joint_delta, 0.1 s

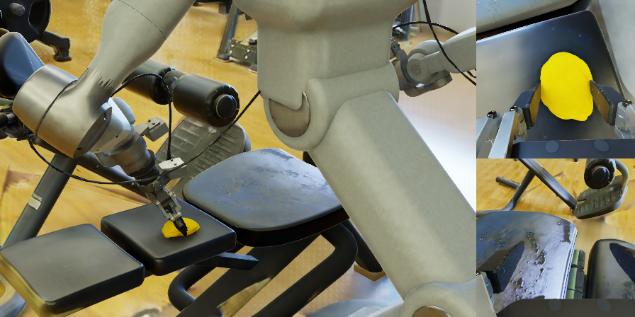R joints -117 59 48 113 25 -3 -16, 312 -333 172, 80 21 -56, 28 -96 4, 100. L joints 60 -44 11 -97 17 11 58, 261 143 19, -5 -42 -91, -99 13 -1, 56. Camera -795 776 720, 73 -55 -41, -60 -80 0

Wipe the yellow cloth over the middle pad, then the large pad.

L521505505468506524498479
